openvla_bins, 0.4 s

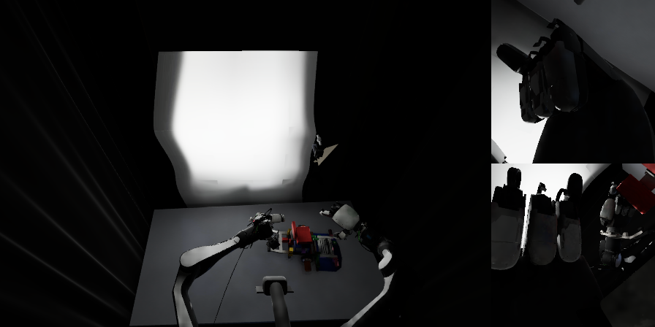R 389 276 1094, -57 43 71, 50 86 -12, 90, tips 24 136 75, 30 18 84, 25 75 10, 40 75 -2, 55 74 -17. L 165 261 1115, 71 -50 50, -46 20 86, 24, tips 35 -99 69, 35 -48 71, 16 -73 11, 31 -72 -3, 44 -72 -18. Camera 1193, -2 -71 -71

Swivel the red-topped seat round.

done
